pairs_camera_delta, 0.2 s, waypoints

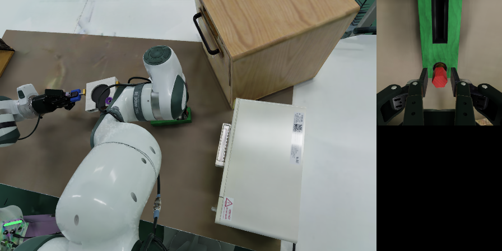R -14 -54 831, 18 33 93, -3 -94 34, 36. L -437 -116 845, 97 -22 -12, -19 -36 -91, 15. Camera 810, -18 -33 -93

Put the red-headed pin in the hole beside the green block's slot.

R: position x=-3 y=-4 z=-13 rotation rx=-0.1 ry=-0.2 rz=-0.1 grip=+1 | L: rotation rx=-2.8 ry=+0.7 rz=+0.3 grip=-15
